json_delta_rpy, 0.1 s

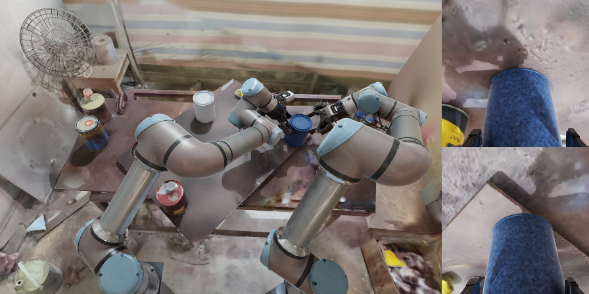R 649 -373 151, 1 71 -71, -100 1 0, 87. L 648 -299 147, 0 -70 -71, 100 0 0, 87. Camera -122 34 1061, 57 -1 -82, 2 -100 3

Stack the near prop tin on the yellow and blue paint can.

{"right": {"position": {"x": 0.0, "y": 0.4, "z": -0.8}}, "left": {"position": {"x": -0.4, "y": -0.5, "z": -1.2}}}
